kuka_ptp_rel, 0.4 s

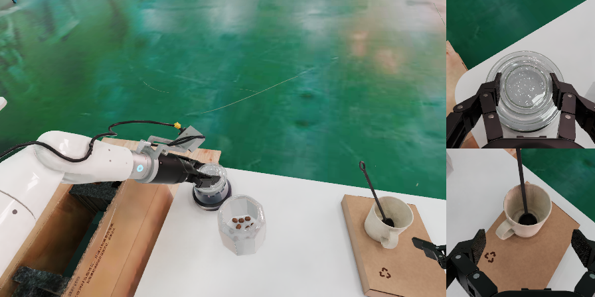R joints 64 -31 -37 72 -81 -59 34, 518 -243 186, 50 50 -70, 70 -71 0, 97. L joints -80 56 45 -37 96 51 -38, 626 243 99, 52 -34 -78, -56 -83 -1, 57. Camera 222 36 729, 60 23 -76, 23 -97 -11

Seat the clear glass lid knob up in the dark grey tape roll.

L: PTP_REL {A1 1.28, A2 -1.72, A3 0.40, A4 -4.48, A5 0.86, A6 -0.07, A7 -3.29}
L: GRIP(45.4)
